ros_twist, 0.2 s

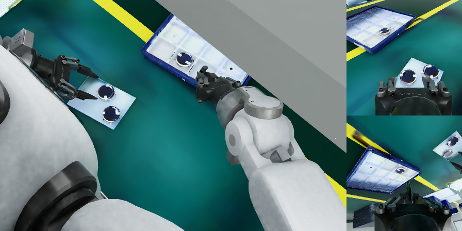R 397 -12 196, 34 72 -61, -80 56 21, 13. L 250 213 43, 54 -51 -67, -69 -72 -1, 60. Camera 15 -307 985, 31 31 -90, 71 -70 0

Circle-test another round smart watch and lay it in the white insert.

right_twist: {linear: {x: 0.000, y: 0.000, z: 0.000}, angular: {x: 0.00, y: 0.00, z: 0.00}}
right_gripper: {position: 0.000}
left_twist: {linear: {x: 0.033, y: -0.029, z: -0.051}, angular: {x: -0.05, y: -0.01, z: 0.05}}
left_gripper: {position: 0.061}
